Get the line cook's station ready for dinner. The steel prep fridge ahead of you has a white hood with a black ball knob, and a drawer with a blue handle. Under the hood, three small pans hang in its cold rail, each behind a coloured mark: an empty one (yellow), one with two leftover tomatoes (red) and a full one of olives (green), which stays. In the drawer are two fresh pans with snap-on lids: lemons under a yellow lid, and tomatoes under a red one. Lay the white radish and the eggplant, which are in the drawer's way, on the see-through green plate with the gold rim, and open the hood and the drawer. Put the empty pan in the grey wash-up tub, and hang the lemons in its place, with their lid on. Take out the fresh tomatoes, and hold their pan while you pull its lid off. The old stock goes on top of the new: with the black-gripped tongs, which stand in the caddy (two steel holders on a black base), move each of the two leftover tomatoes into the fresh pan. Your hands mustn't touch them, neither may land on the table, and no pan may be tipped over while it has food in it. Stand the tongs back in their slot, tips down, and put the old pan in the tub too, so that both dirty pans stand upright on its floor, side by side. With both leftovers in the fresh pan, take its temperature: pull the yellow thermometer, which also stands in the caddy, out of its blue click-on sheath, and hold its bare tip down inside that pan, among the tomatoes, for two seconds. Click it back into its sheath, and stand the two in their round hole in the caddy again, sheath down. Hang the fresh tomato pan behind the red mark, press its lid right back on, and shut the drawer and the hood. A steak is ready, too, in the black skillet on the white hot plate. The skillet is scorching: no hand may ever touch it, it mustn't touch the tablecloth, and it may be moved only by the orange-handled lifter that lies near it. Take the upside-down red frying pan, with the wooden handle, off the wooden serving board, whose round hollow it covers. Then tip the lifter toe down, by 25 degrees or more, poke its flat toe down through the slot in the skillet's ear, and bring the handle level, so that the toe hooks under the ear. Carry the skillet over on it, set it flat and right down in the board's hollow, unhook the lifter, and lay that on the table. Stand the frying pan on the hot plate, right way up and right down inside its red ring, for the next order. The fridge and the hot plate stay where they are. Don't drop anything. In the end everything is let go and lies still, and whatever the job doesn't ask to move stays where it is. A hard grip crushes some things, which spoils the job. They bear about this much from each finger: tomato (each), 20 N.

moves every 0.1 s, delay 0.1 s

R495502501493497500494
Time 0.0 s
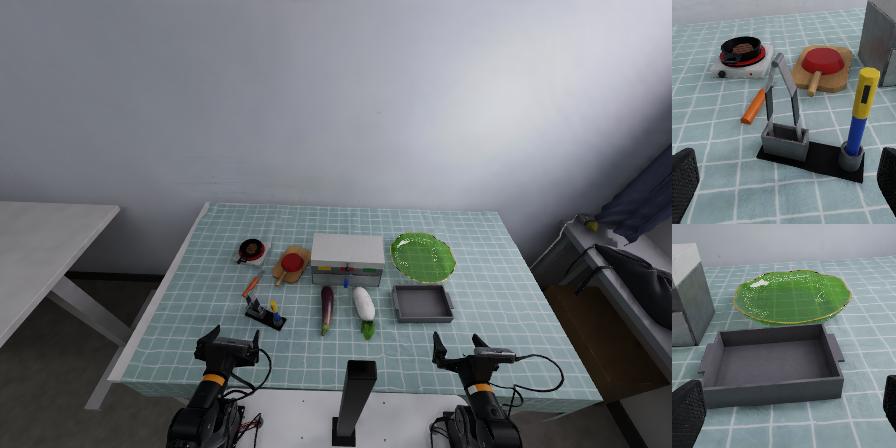C546 R583683325503527596600500497100 L440685326505533594599511491100

R489504502486494501494
R487503503484493501493
R488500503486493500495
R490501503488494499500
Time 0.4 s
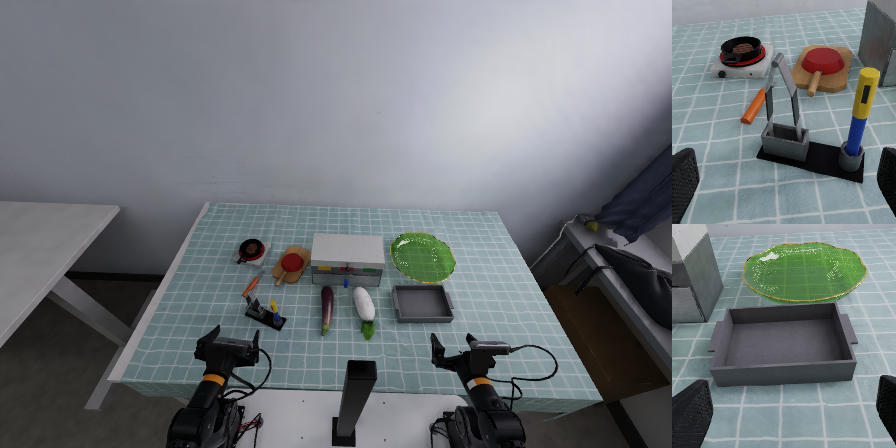C546 R580685325497542591600501503090 L440685326505533594599511491100

R491501503488494499500
R484503504486493501500
R477504505483492503500
R470506507483489501500
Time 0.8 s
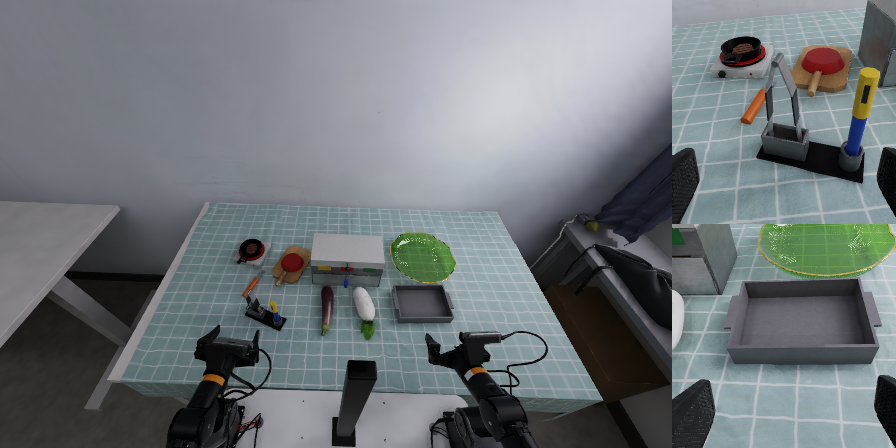C546 R575687326489556582599503510090 L440685326505533594599511491100

R467507508483487497500
R464508511484487494500
R462508514484488493500
R474505511489493495500
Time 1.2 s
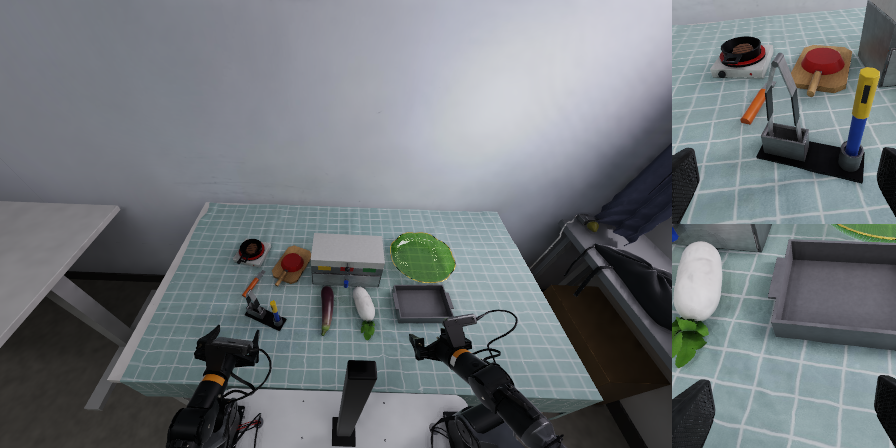C546 R563691328480573566597505524090 L440685326505533594599511491100

R474505514491494495500
R470507516490495495500
R469506517490495495500
R469505520492496495500
